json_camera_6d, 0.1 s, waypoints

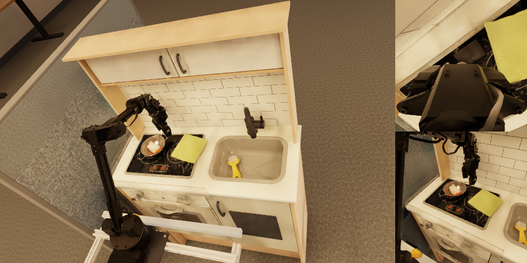R -125 -3 1073, 31 65 70, 59 45 -67, 55. Camera 766, -31 -64 -70
{"arm": {"position": [-0.125, -0.003, 1.073], "rotation": [0.749, -0.617, 0.242, 0.587, 0.450, -0.673], "gripper": 0.055}}

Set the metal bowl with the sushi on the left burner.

{"arm": {"position": [-0.121, 0.004, 1.082], "rotation": [0.746, -0.622, 0.238, 0.590, 0.451, -0.670], "gripper": 0.056}}
